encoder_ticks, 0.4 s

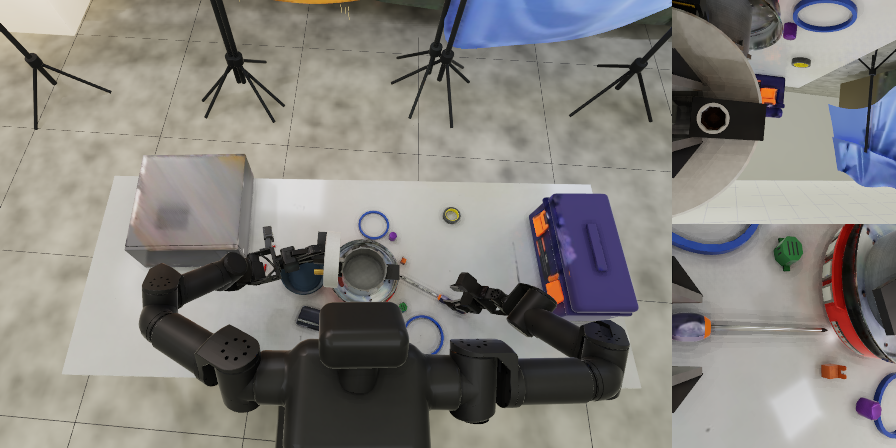R joints -28 -83 79 -102 -39 -1 19, 283 -342 65, 26 50 -83, 88 -47 0, 49. L joints -59 59 -104 -91 138 23 -42, 381 100 202, 30 -95 -4, 8 -2 100, 34. Camera -19 35 1404, 38 1 -92, 3 -100 0
1729,1100,2952,893,1604,2038,2267,49,1382,2723,870,1010,3622,2310,1576,34

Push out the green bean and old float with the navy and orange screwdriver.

1728,1076,2953,859,1610,2078,2258,50,1382,2723,870,1010,3622,2310,1576,0
